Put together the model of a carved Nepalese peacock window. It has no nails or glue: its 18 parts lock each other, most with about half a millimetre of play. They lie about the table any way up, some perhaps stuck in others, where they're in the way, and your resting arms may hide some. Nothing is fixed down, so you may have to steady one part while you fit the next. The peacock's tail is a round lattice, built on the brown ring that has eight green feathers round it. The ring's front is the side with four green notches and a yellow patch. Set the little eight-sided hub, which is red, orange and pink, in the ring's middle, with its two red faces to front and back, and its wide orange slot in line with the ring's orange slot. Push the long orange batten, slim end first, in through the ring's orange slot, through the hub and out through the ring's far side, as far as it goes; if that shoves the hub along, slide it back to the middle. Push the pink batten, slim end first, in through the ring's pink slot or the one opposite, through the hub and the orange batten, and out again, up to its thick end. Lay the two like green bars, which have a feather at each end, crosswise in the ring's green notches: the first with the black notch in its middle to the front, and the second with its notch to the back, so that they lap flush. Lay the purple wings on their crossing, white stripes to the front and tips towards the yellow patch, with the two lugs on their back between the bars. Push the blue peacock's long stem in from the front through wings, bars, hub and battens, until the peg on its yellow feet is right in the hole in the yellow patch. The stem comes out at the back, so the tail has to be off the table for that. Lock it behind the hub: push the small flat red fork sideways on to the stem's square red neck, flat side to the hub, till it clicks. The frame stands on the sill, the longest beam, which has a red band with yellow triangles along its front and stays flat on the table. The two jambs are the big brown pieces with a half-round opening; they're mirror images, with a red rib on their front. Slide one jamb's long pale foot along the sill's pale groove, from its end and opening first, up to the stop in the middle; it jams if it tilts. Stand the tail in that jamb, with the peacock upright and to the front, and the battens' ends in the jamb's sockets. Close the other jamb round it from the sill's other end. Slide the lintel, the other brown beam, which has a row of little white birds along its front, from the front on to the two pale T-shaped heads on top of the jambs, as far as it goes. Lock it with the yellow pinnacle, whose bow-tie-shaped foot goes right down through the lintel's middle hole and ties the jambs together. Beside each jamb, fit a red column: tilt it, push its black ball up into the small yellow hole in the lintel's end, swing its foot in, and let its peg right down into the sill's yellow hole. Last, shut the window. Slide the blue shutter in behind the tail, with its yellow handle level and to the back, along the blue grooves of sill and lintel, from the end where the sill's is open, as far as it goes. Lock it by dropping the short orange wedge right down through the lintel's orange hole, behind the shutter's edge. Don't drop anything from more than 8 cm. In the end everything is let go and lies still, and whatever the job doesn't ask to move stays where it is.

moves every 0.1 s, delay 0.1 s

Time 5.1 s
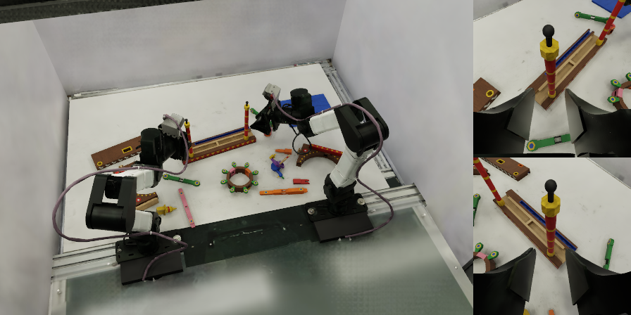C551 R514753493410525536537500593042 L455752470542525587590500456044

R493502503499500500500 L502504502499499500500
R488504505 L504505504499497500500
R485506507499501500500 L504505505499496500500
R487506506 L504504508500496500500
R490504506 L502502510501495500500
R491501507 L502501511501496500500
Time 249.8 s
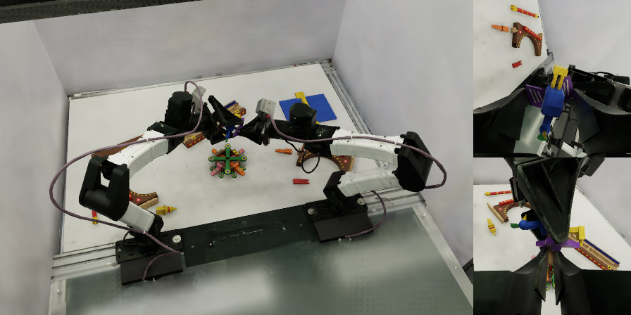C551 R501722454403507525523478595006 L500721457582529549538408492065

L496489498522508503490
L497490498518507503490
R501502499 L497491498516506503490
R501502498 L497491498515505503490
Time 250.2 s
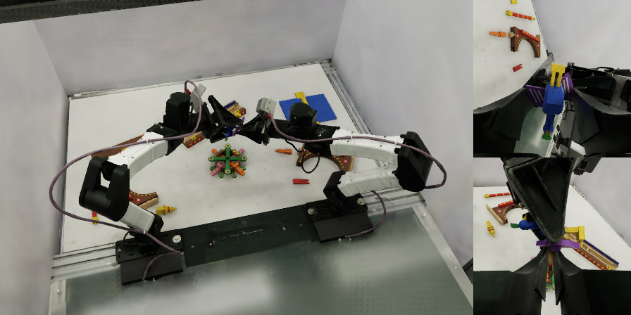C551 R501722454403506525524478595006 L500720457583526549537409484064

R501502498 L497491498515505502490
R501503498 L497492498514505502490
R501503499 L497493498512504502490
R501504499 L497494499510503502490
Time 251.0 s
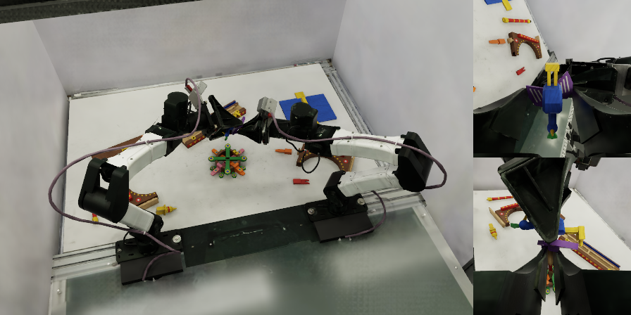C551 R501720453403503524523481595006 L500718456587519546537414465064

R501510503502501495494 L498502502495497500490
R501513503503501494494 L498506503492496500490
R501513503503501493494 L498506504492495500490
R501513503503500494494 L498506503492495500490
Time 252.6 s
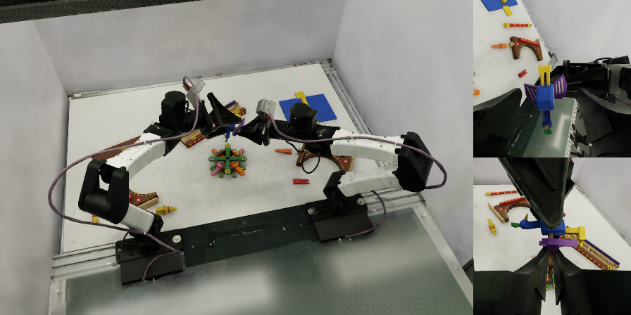C551 R501723453403507524522478595006 L498717457586519548538414466082

R500498500 L503497498502502500500
R500497500 L502497499
R500497500 L501498499
R500497500
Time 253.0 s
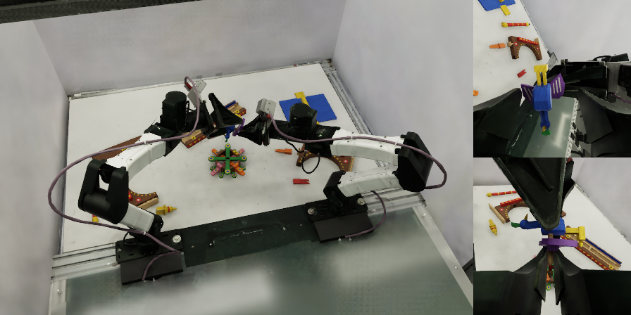C551 R501723453403507524522479595006 L499717456586518547538415464082

R500497500
R500497500
R500497500
R500497500
R500498500
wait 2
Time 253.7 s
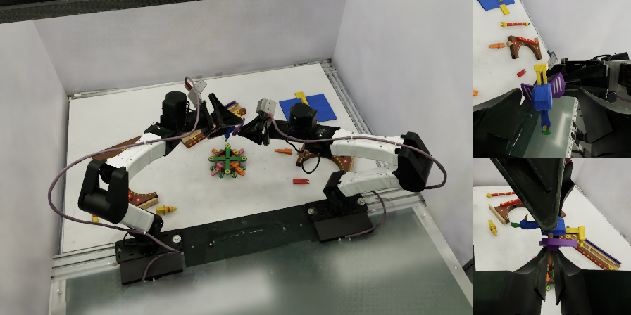C551 R501722453403506524522479595007 L499717456587518547538415464082

hold
hold
L500499501499499500500
L500501501497499501500
L499503501494498502500
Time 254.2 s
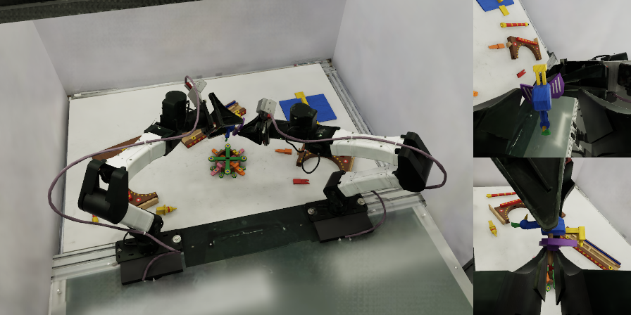C551 R501722453403506524522479595007 L499716456587518547537415463082

L499505501492498502500
L499508500490497503500
L498511500489497503500
L498512501488496504500
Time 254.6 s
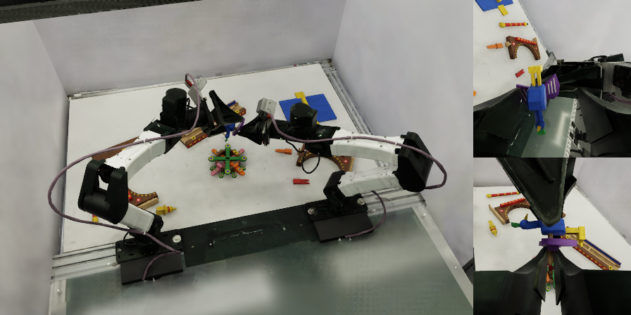C551 R501722453403506524522479595007 L500715456587520546538414465082

L497513502487495504500
L498513502487495504500
L498515502486495504500
L498516502486495504500
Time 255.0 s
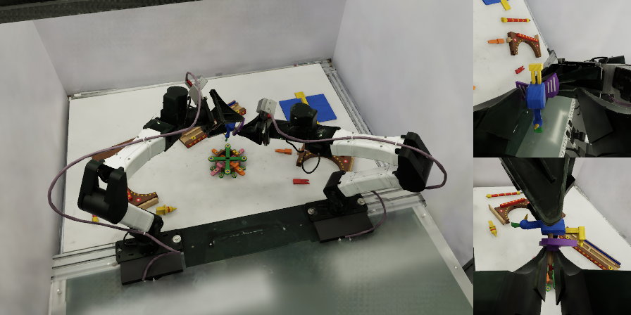C551 R501722453403506524523479595007 L499715455585524546540413470082

L497516503486495504500
L497516503486495504500
L498515503486495504500
L499515503487495504500
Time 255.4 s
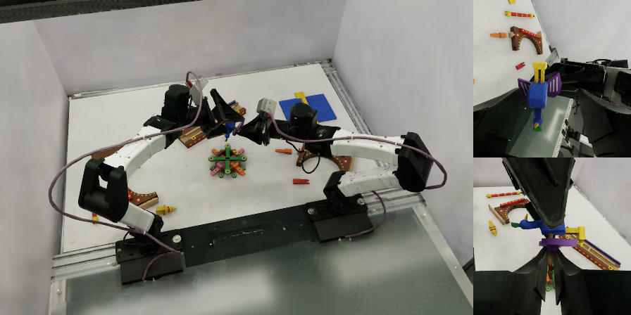C551 R501722453403506524523479595007 L499716455584529546543413476082

L500515503487495504500
L501516504489496503500
L503516505491496503500
L502515505493496502500
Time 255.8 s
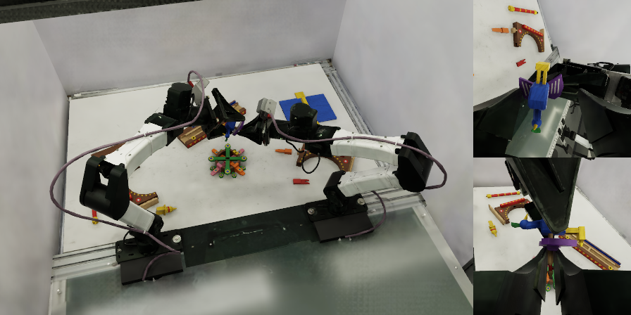C551 R501722453403506524523479595007 L500717456583533545544412482082

L501513503493497502500
L500512502494497502500
R499498499 L500512502494497502500
L500512502494497501500
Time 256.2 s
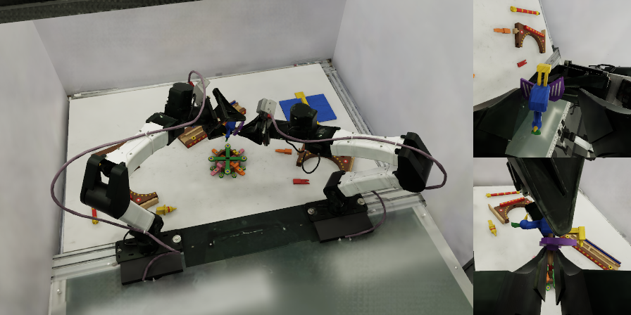C551 R501723453403506525523479595007 L500717456582534546545412483082

R499498499 L500512502494498501500
R499498499 L500511501494498501500
R499498499 L500510500495499501500
R499496499 L499507499496499501500
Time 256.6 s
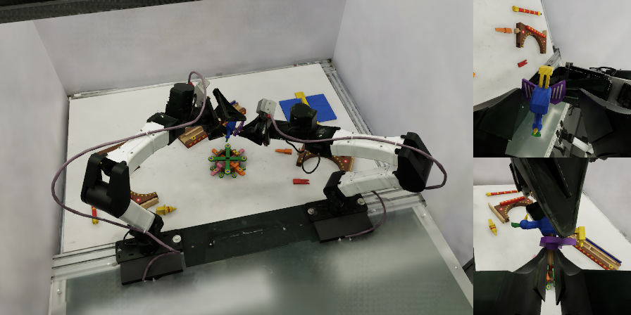C551 R501723453403507525523479595007 L500718457581535546546412486082

R499496500 L499506498
R499496500 L499505498
R499498500 L499502500
hold
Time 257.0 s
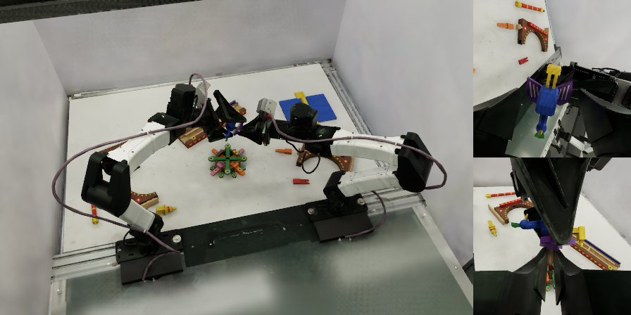C551 R501722454403506525523479595007 L501720457581538545546412490082

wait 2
L499499501502501499500
L499499501503501498500
L499499501504502498500
L501498500505503497500
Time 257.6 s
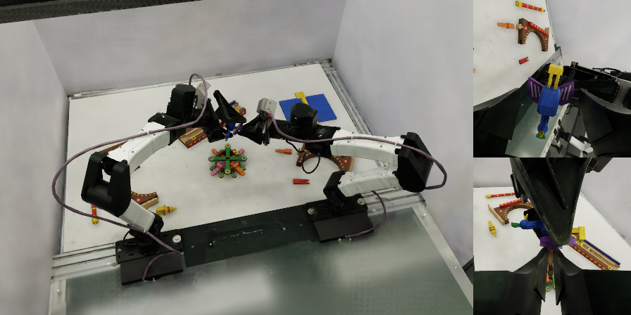C551 R501722454403506525523479595007 L500721456581538545547412490082

L501495500506504496500
L501493501506504495500
L500493501506505495500
L499493501506504495500
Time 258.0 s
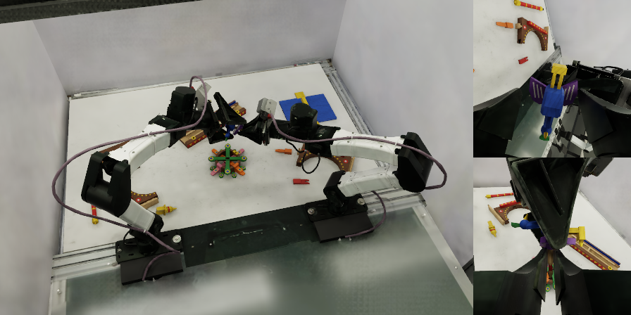C551 R501722454403506525523479595007 L501722456582536544545411488082

L499493501506504496500
L500495501505503497500
L500494501504503498500
L499494501504502498500
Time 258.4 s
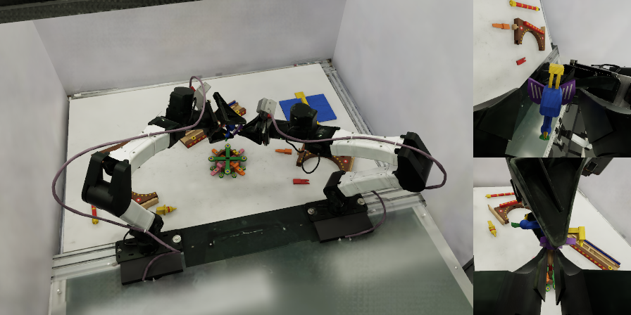C551 R501722454403506525523479595007 L501721456584533543542411485082

L499496501503502498500
L499496501503501499500
L500498500
hold
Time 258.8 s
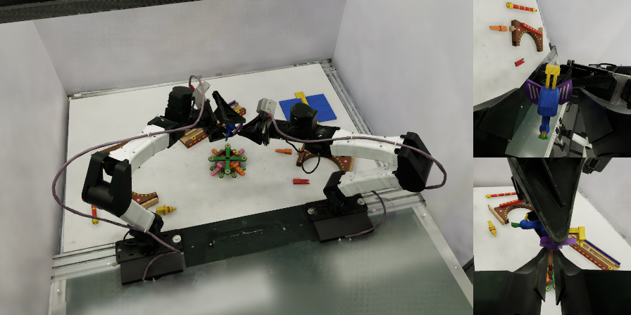C551 R501722454403506525523479595007 L501720457585531543541410483082

hold
hold
hold
L500500500500500500460
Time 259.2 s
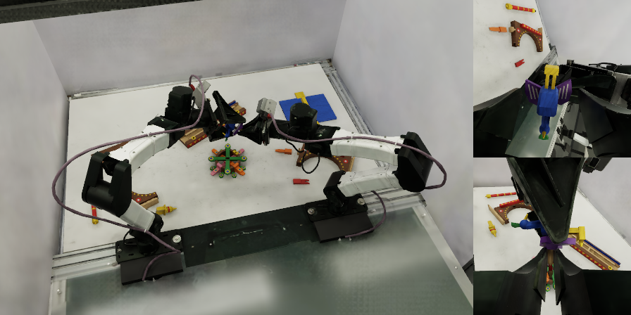C551 R501722454403506525523479595007 L501720457585530543541410482082

L500500500500500500460
L500500500500500500460
L500499499500500499460
L500499499500500499460
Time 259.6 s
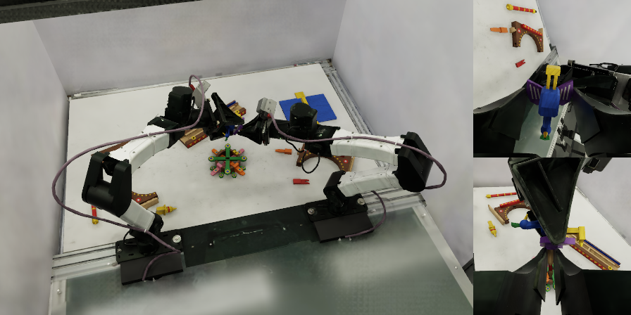C551 R501722454403506524523479595007 L501720457585530543541411482065

L500499499500500499460
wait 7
L499498500
L498498500502500499490
L497497500503499498490
L496497500504499498490
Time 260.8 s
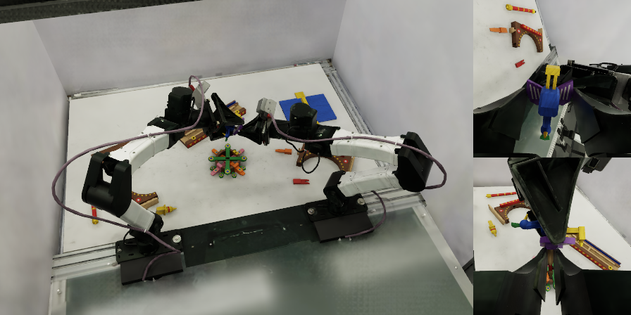C551 R501722453403506524523479595007 L500720457585529544540410481065

L496497501504499498490
L496497501504499498490
L497497502504499498490
L497497502504498498490
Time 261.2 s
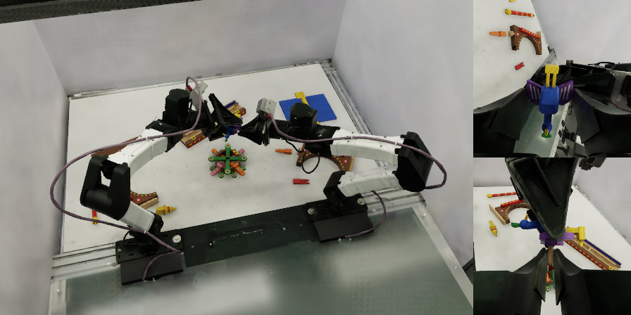C551 R501722453403506524522479595007 L499719457585526546539410479065

L498498502503499499490
L498498502
L499499502
L499499502
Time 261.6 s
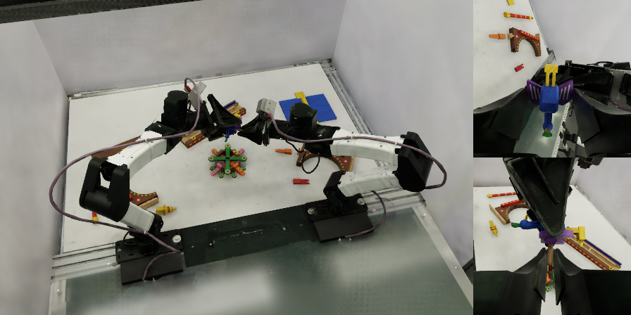C551 R501722453403506524522479595007 L499719457585524547538410477065

L499499502
L499499502
L499499502
L499499502
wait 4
R500500499500499499520
R500500499500499499519
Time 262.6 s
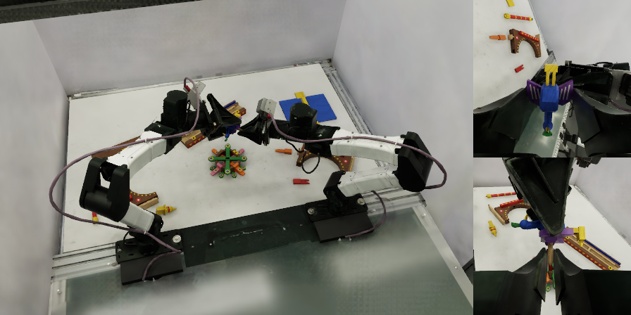C551 R501722453403506524523479595007 L499719457585524547538410477065

R500500499500499500518
hold
hold
hold
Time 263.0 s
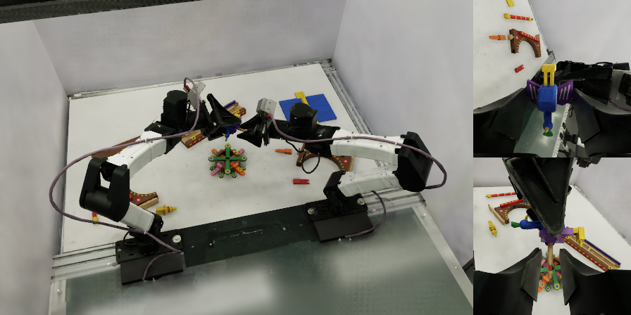C551 R501722453403506524523479595025 L499719457585523547538410477065

hold
R508500498
R516499496
R516500497
R517504495
R515514494498500496500
R515519495497500494500
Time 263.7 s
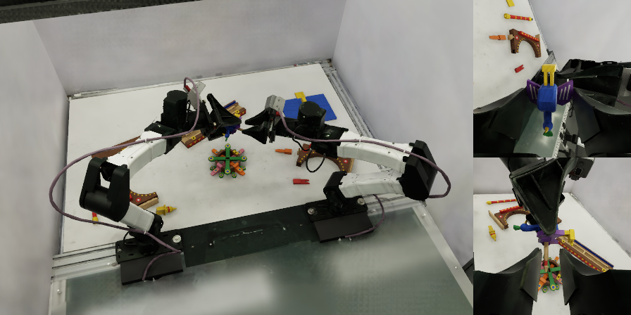C551 R506717453403501525524477594025 L499719457585523547538410477065

R515519495497500494500
R513522496496500494500
R511524497496500494500
R510525496496499494500
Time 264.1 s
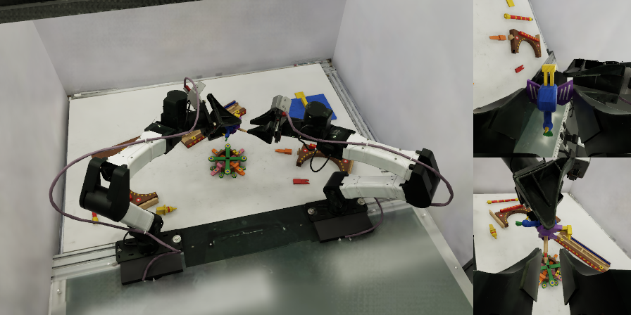C551 R509715452403500525525476594025 L499719457585523547538410477065

R511524496496499494500
R509523497496499494500
R506523497496499494500
R503524498496499494500
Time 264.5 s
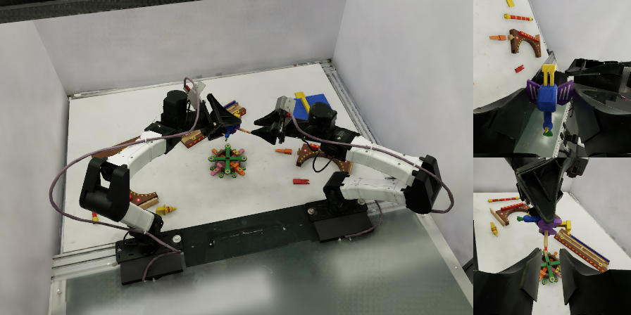C551 R512715451403499525525476594025 L499719457585523547538410477065

R502523498496500494500
R502523499496500494500
R502522500496500495500
R501519499496500496500
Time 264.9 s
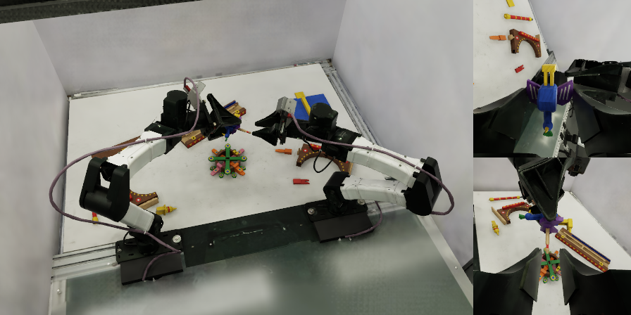C551 R513717450403501525524477594025 L499719457585523547538410477065

R501512500498500497500
R500504500
R500499500
R500498500
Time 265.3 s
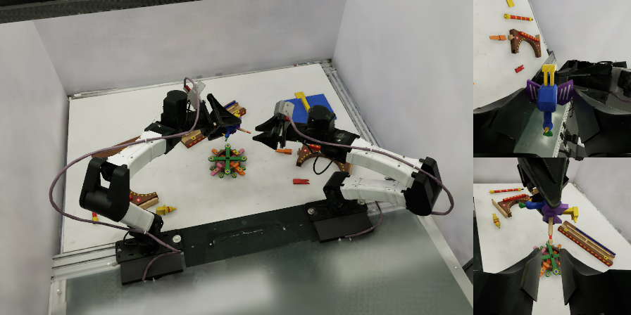C551 R513721450403506525523478595025 L499719457585523547538410477065

R500498500
R500498500
R500498500
R500498500
R500498500
R500498500
R500498500
hold
R499487500499500500500 L502505506503500506490
R498476499497500500500 L503511513506499513490
R502472492488500494525 L503518522511501526490
R505471485480501489525 L504525526514503537490
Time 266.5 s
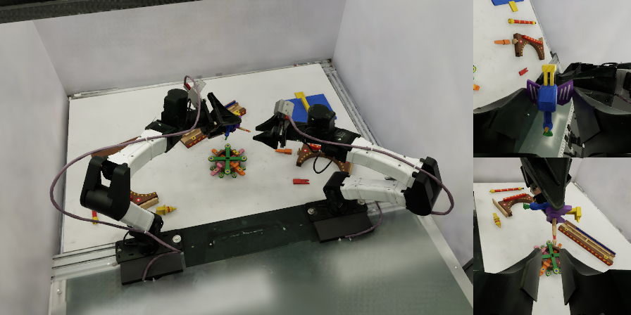C551 R513718450403507524522479595031 L498719461582527551545415472065

R513505472471500479518 L500536523516507547490
R521543462464498470500 L495547517516511554490
R529577456463498463500 L487562512513515558490
R534589455465497460500 L482570509511518560490
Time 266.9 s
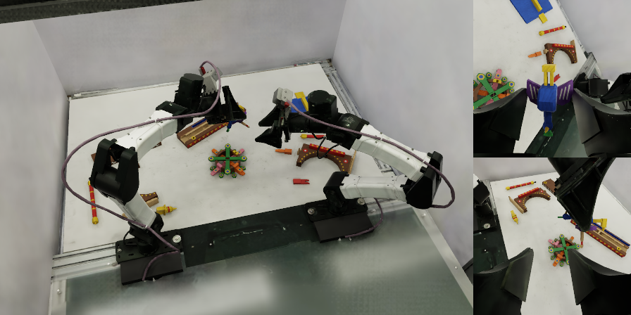C551 R516720442406531517517499598050 L500725471570548553572448454065

R535584453471495462500 L479579505508521557490
R536583454476494464500 L477584501505523554490
R530590460482492467500 L480575497502519541490
R524593465488491469500 L485563496501514529490
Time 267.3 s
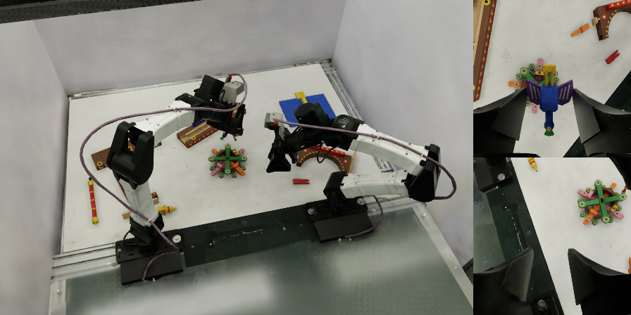C551 R523739431418558501512515598050 L497745474551572547578486439065

R499576486499495483500 L491544495500509516490
R474557504509499498500 L494538493499506509490
R452526523515505513500 L499528493499504505490
R440504533518509523500 L501521493498502504490
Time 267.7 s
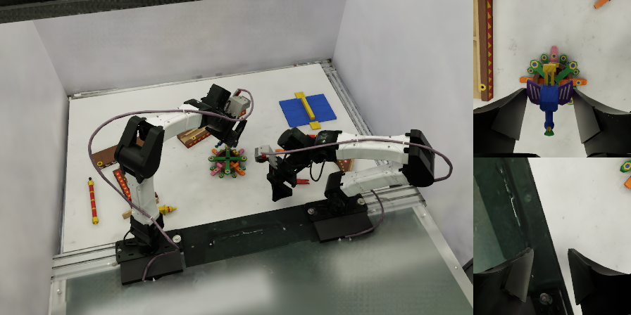C551 R525767425434575492507516598050 L493758474541579545573500432065

R439488536517512527500 L502513494498502503490
R442484535515513527500 L502511493498501502490
R452487530512513524500 L502512492497502502490
R459492525509513521500 L502512491497501502490
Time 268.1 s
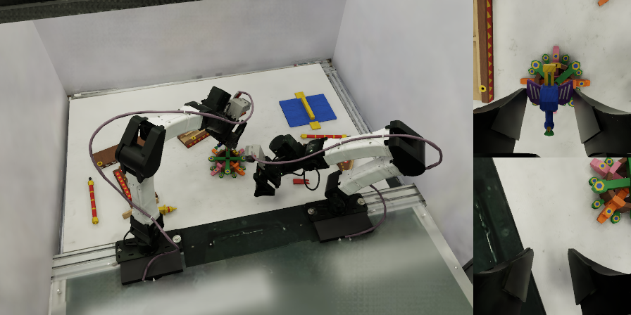C551 R513768433423563507513505599050 L493758475541579546573501432065

R470499517506510515500 L501512491496501502490
R478502511504508512500 L500510492497501502490
R485498507502506509500 L499505496
R489495503501505507500 L498502497
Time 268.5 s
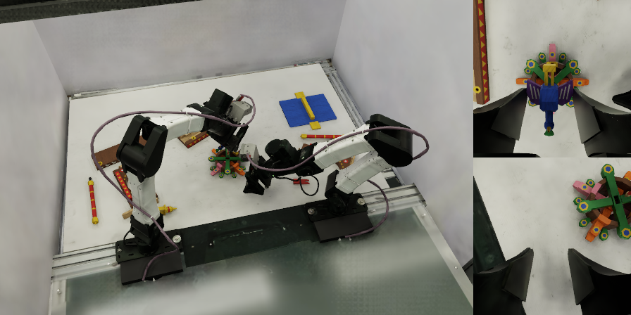C551 R506771438418555516520501598050 L494761473541580544572501431065

R492493502501503506500
R494495500500503504500
R496497500500502503500
R497499500500502502500
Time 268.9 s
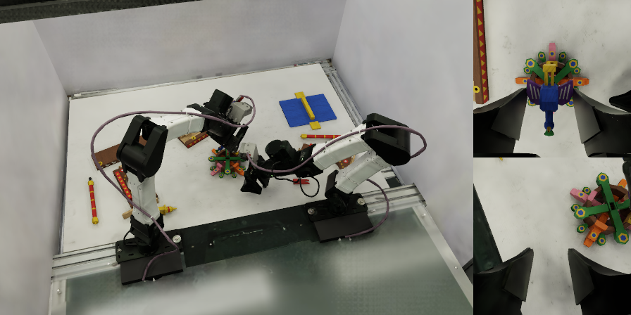C551 R504770439416551518521501598050 L494761473541580543572501431065

R498500500
hold
hold
hold
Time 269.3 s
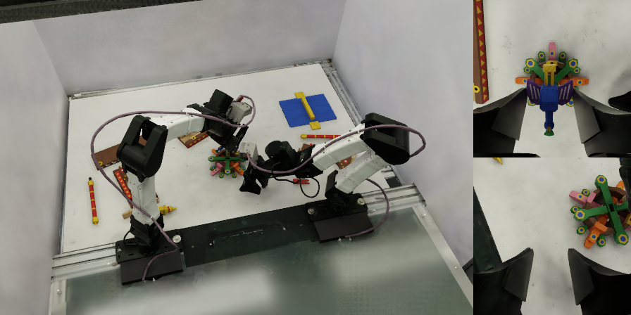C551 R503770439416550519523501597050 L494761473540581543572501431065

hold
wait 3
L500501500
L500503500
L500505500
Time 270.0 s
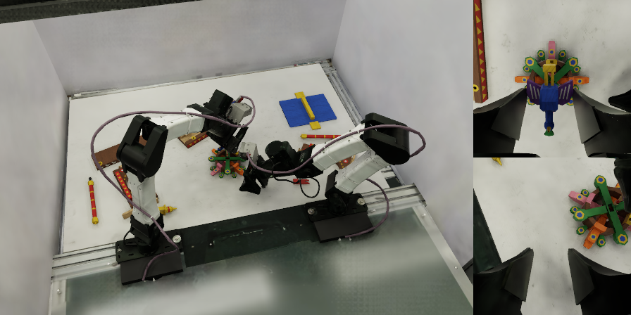C551 R503770439416550519523501597050 L493762473540581542572501431065

L501505501
L503502503
L504499505
L505496506503500498490
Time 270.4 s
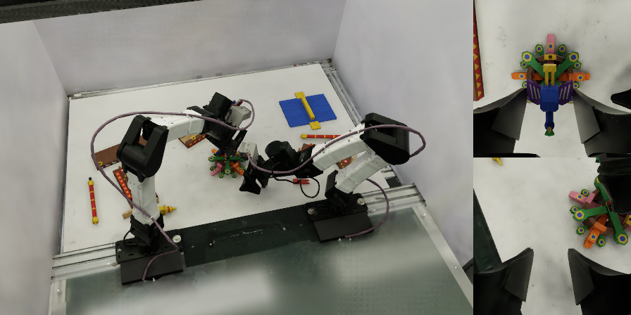C551 R503770439416550519523501597050 L492764471539583541572500431065

L505496506503500498490
L505496506503500498490
L504497506502500498490
L504497505
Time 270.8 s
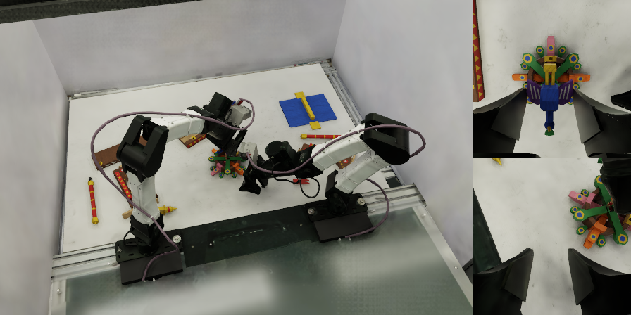C551 R503770439416550519523501597050 L493764472539582542572501431065

L502498503
L502499502
L501499502
L501500501
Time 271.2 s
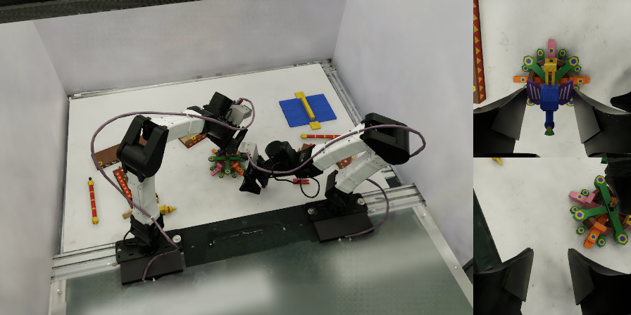C551 R503770439416550519523501597050 L493763472540581543572501431065

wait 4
L501498501
L501498501
L501498501
L502499502
L502501503
L502504502
